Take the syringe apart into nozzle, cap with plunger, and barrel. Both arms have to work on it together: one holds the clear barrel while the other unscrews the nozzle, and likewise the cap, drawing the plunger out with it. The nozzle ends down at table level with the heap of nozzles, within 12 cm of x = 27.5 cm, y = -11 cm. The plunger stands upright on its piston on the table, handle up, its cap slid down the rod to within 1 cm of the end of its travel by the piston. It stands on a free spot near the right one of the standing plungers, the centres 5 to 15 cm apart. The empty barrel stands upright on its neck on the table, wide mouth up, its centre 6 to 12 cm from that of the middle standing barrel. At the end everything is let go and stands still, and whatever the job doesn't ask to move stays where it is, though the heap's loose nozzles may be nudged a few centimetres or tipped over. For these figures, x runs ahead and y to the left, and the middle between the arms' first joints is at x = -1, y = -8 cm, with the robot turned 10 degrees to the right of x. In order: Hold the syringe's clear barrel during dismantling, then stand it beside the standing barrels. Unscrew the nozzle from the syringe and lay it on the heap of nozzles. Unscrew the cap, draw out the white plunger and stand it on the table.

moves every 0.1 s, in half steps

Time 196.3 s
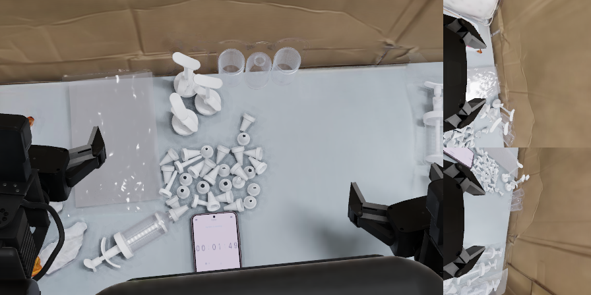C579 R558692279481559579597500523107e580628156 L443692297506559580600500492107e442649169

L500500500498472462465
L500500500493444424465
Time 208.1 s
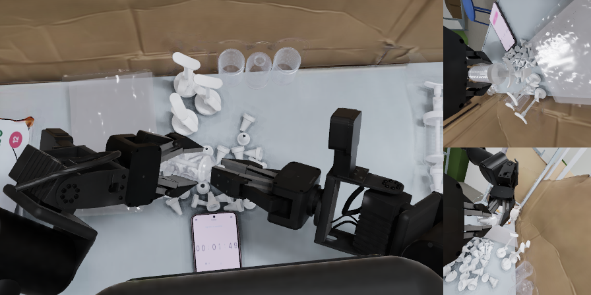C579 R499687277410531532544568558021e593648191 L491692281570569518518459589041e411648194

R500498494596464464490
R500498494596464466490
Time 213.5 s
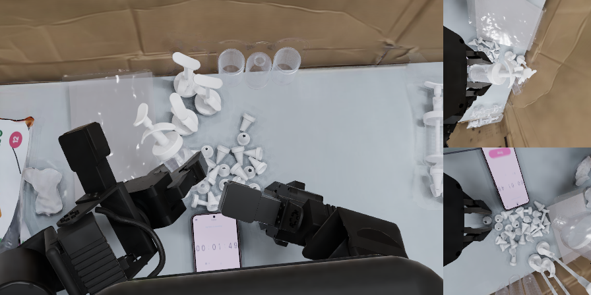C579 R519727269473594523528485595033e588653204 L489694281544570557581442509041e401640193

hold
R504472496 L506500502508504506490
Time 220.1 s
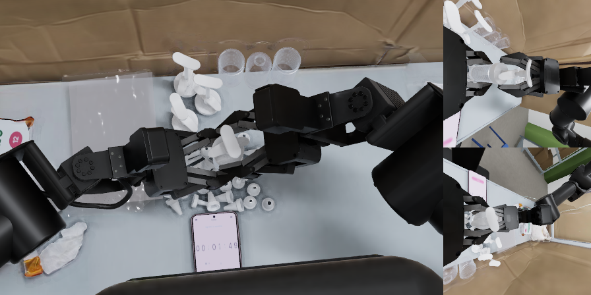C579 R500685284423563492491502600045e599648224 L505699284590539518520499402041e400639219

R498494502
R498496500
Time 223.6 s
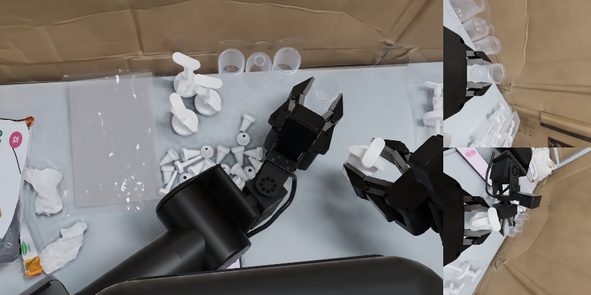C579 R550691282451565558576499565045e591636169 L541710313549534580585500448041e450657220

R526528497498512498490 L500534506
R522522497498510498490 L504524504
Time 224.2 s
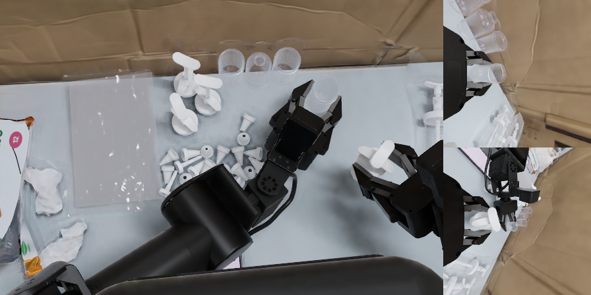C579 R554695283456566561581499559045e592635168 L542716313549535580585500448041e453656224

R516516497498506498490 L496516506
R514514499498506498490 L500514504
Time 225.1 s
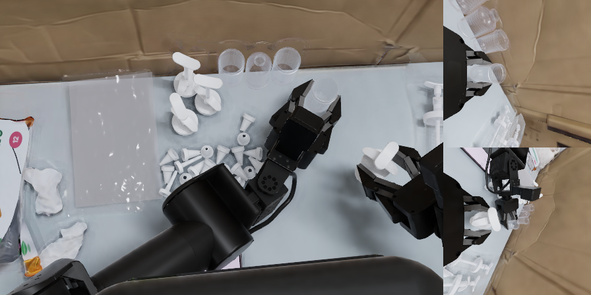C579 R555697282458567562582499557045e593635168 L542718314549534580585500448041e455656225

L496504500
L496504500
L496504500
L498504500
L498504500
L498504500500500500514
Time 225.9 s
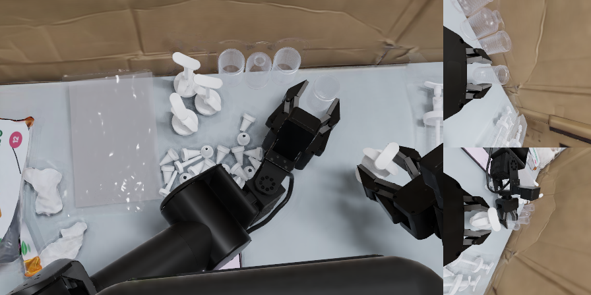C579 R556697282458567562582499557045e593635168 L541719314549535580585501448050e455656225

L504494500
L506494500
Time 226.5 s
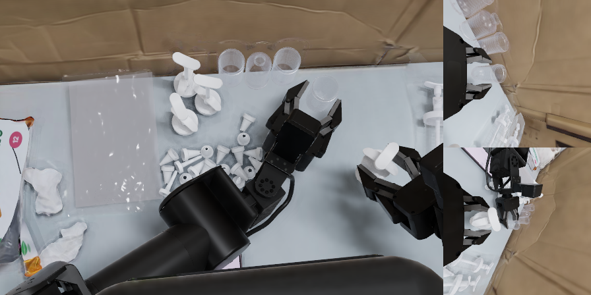C579 R556697282458567562582499557045e593635168 L540716312549534580585500448052e451656223

L464472446
L460474446498498502500
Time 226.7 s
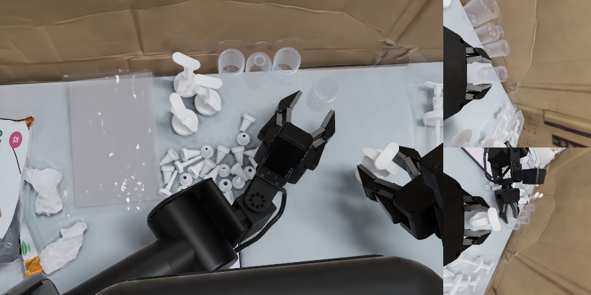C579 R556697282458567562582499557045e593635168 L536713307549534580586501448052e444657219

Re514494505 L456470448
Re516494505 L458472450498498500500e431494475
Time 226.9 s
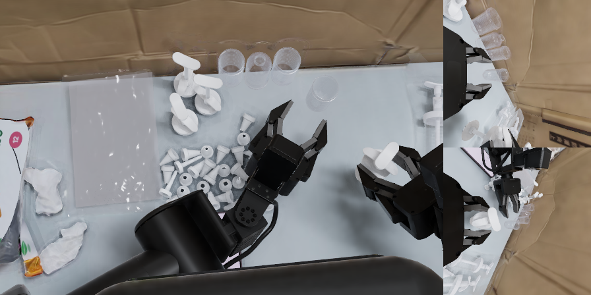C579 R556697282458567562582499557045e594634169 L532709302548535581586501449052e437657216

R475504513 L450476458496496502500e433490477
R451506528 L446474462494496504500
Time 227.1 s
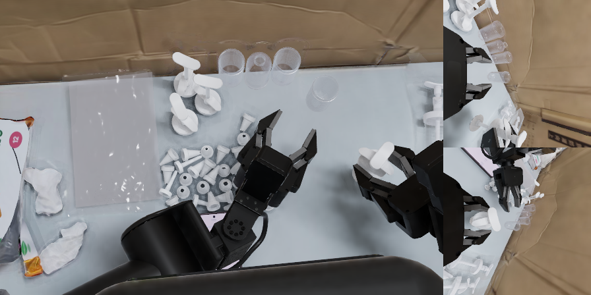C579 R553699283459568561582499557045e594636170 L527707298546537581587500450052e431656213

R440502537 L443474467494494502500
R440502539 L439476469496492502500
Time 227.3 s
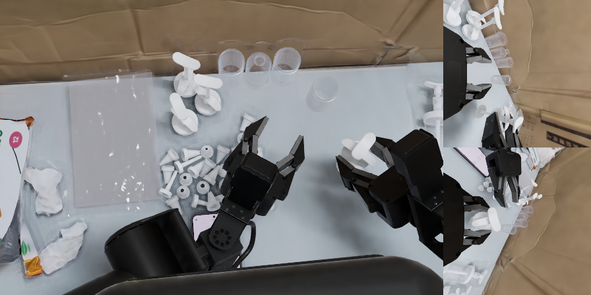C579 R547699287459567561582499557045e592640174 L522704295544538581588500452052e425654211

R438502539 L435476471494492502500
R440502537 L439478473494492502500
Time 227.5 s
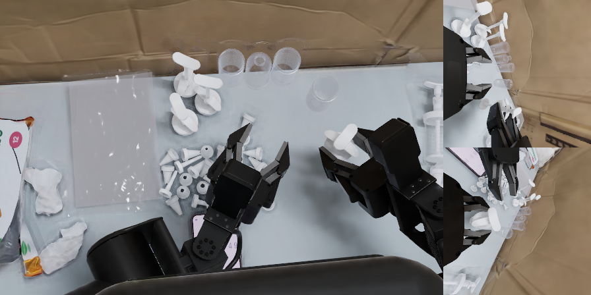C579 R541700290459567561582499557045e590644178 L516702292541540582589499455052e419652208

R440502537e490532552 L437476475496492504500
R438506539e490530556 L437476471494492504500
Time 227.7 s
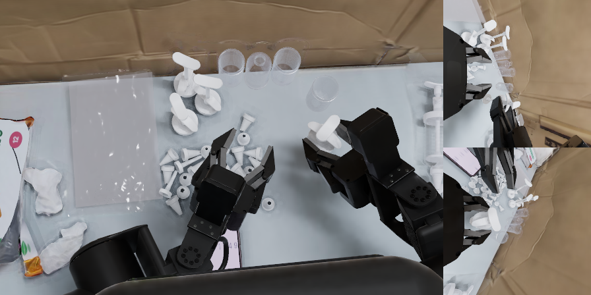C579 R535701293459567561583499556045e588647183 L510699289539542582591500458052e415650205

R442504538 L439476473494492504500e454474464
R453520530 L439476471494492502500e456472462
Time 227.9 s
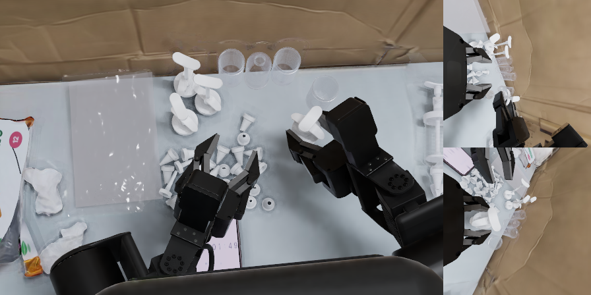C579 R530702297458567561582499557045e586650188 L504696287536544582592500460052e410647202

R461536524 L435476469494492502500
R467542519 L437478471494494504500
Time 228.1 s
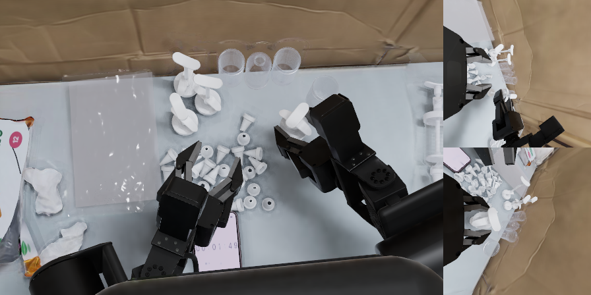C579 R526706299458567561582499557045e584651190 L497694284534546582593499462052e405644199

R481550513e505508528 L465488484
R494556508e515502525 L488496495
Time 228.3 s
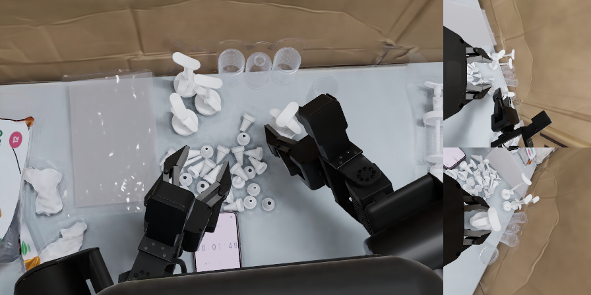C579 R524711300458566562582500557045e583652193 L495693283533547582593500463052e403642198

R506556502
R504530500
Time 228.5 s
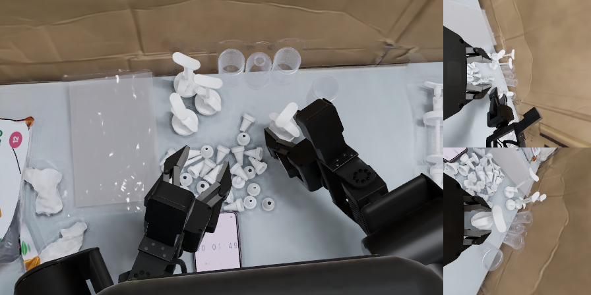C579 R524716300458567561582499557045e584652194 L495693283533547582593500463052e403642198

R504524502
R502526504
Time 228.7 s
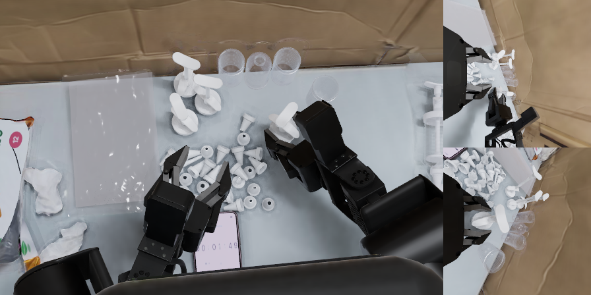C579 R524718300458567561582499557045e584652194 L495693283533547582593500463052e403642198

R504528502e513500517
R504522502e517498517
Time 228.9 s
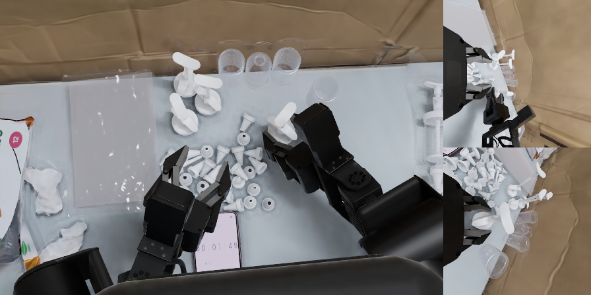C579 R524721300458567561582500557045e584653196 L495693283533547582593500463052e403642198

R506518502
R504514502
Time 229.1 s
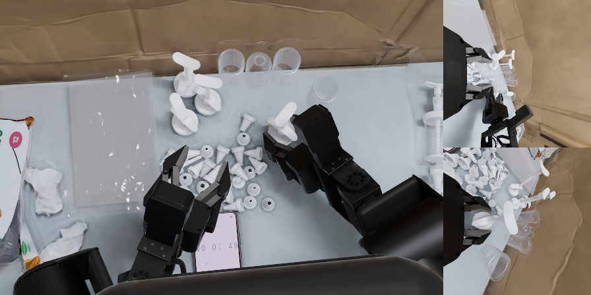C579 R524723300458567561582499557045e585653196 L495693283533547582593500463052e403642198

R504512502
R504512502
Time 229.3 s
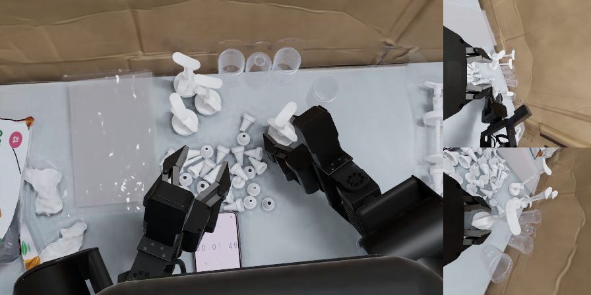C579 R524724300458567561582499557045e585653197 L494693283532547582593500463052e403642198

R504514502
R504510502e513498513
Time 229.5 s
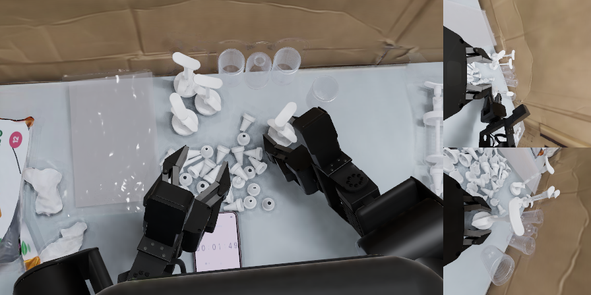C579 R524725300458567561582500557045e585653197 L494693283532547582593500463052e403642198

R502504504e515498513
R506500504
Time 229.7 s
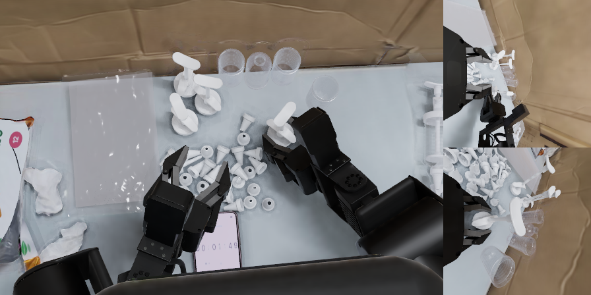C579 R524726300458567561582500557045e586653198 L494693283532547582593500463052e403642198

R504498504
R506500502
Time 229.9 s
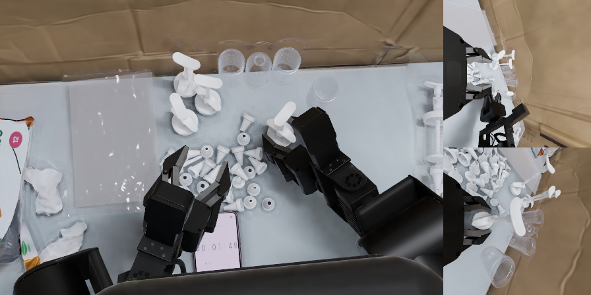C579 R524726300458567561582499557045e586653198 L494693283532547582593500463052e403642198

R506500502
R504498502
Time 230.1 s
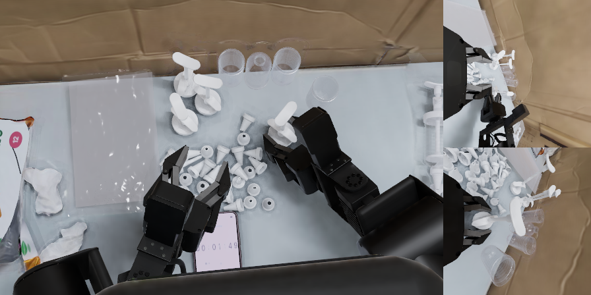C579 R525726300458567561582499557045e587653198 L494693283532547582593500463052e403642198

hold
hold
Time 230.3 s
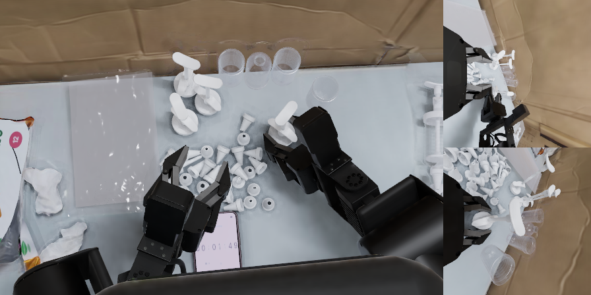C579 R525726300458567562582499557045e587653198 L494693283532547582593500463052e403642198

hold
R500500500500500500514
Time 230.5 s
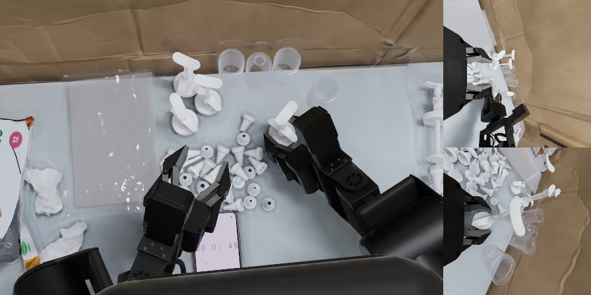C579 R525726300458567562582499557045e587653198 L494693283532547582593500463052e403642198

R500500500500500500512
R500500500500500500510
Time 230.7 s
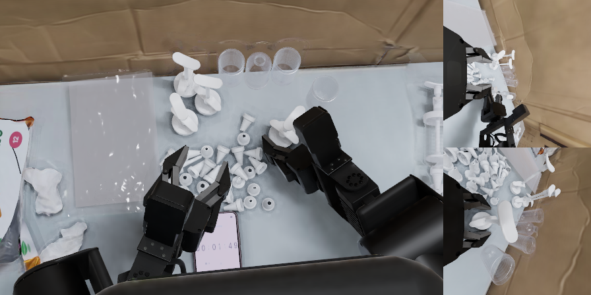C579 R525726300458567562582499557054e587653198 L494693283532547582593500463052e403642198

hold
hold
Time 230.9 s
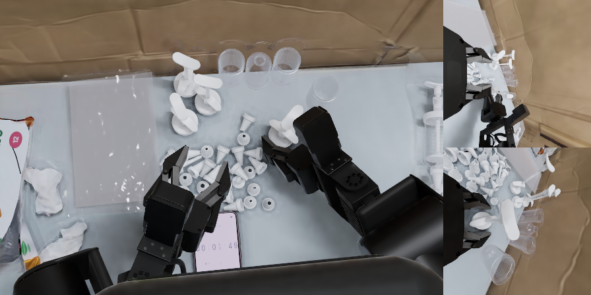C579 R525726300458567562582499557055e587653198 L494693283532547582593500463052e403642198

hold
hold
R515476479
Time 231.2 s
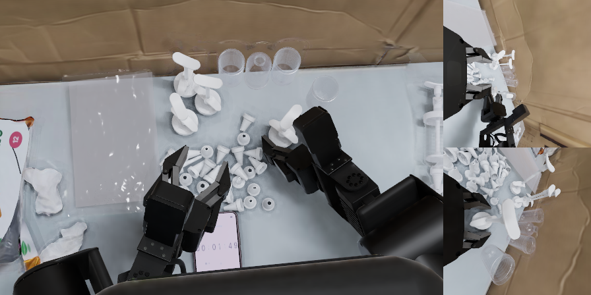C579 R525724300458567562582499557055e588652197 L494693283532547582593500463052e403642198

R530452455
R539444442
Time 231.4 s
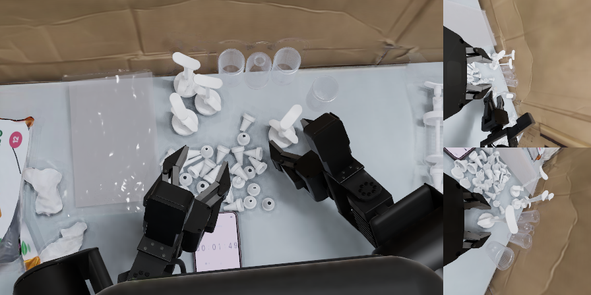C579 R528719295458566562582499557055e592649193 L494693283532547582593500463052e403642198

R539446440
R539442442
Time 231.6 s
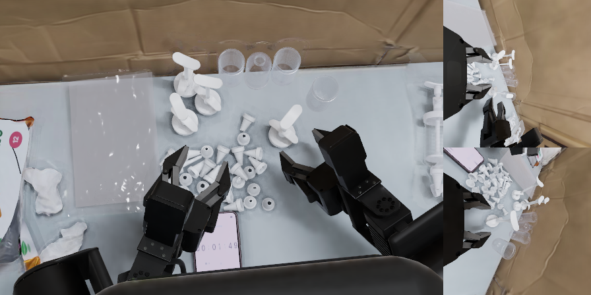C579 R532712290458566562582499557055e596645187 L494693283532547582593500463052e403642198

R539442442
R524468463
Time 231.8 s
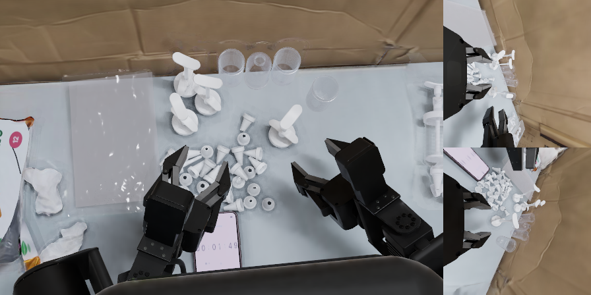C579 R535707285458566562582499557055e599641183 L494693283532547582593500463052e403642198

R511494484
R504502496
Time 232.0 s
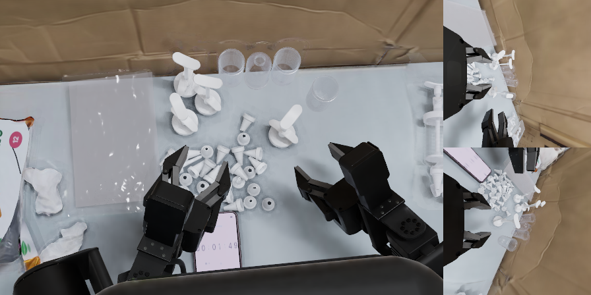C579 R535707284458566562582499557055e600640182 L494693283532547582593500463052e403642198

hold
hold
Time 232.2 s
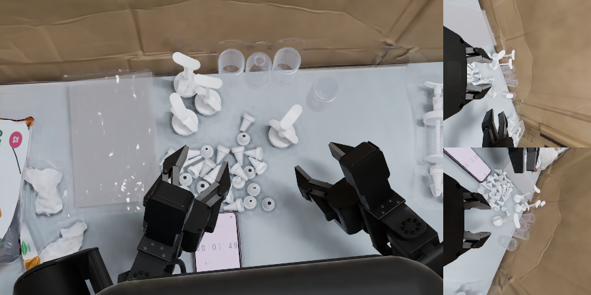C579 R535707284458566562582499557055e600640182 L494693283532547582593500463052e403642198

hold
hold
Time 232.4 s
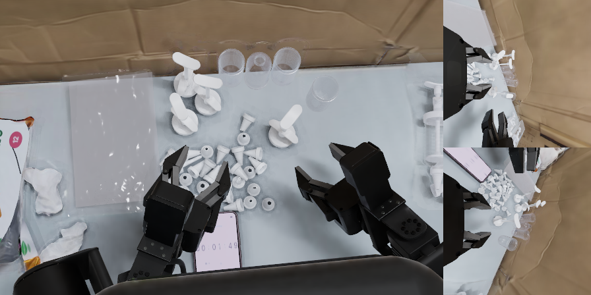C579 R536707284458567562582499557055e600640182 L494693283532547582593500463052e403642198

hold
hold
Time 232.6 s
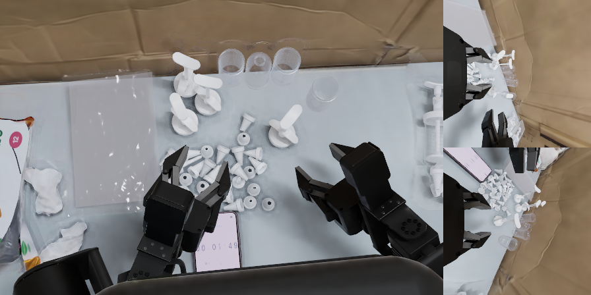C579 R536707284458567562582499557055e600640182 L494693283532547582593500463052e403642198

hold
hold
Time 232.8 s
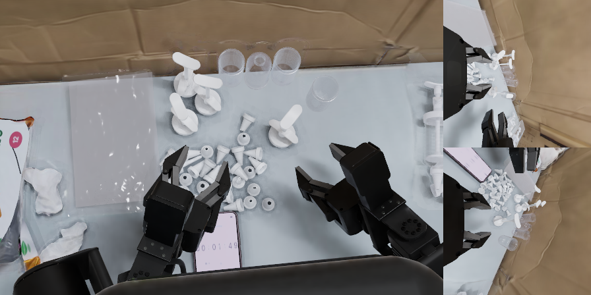C579 R536707284458567562582499557055e600640182 L494693283532547582593500463052e403642198

hold
hold
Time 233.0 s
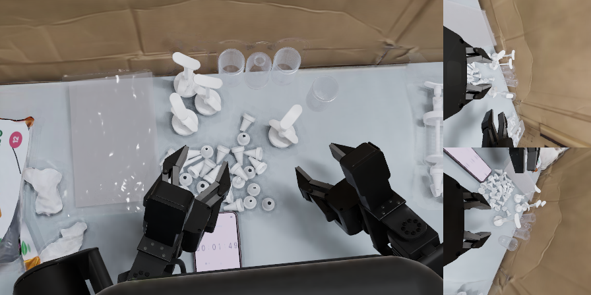C579 R536707284458567562582499557055e600640182 L494693283532547582593500463052e403642198

hold
hold
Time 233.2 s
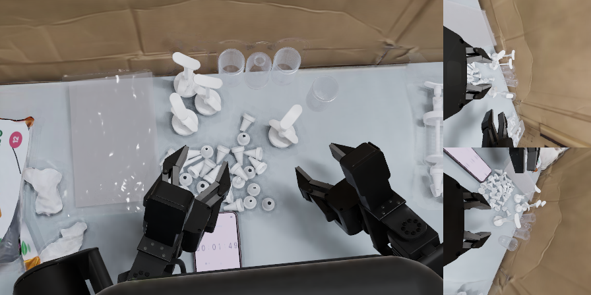C579 R536707284458567562582499557055e600640182 L494693283532547582593500463052e403642198

done
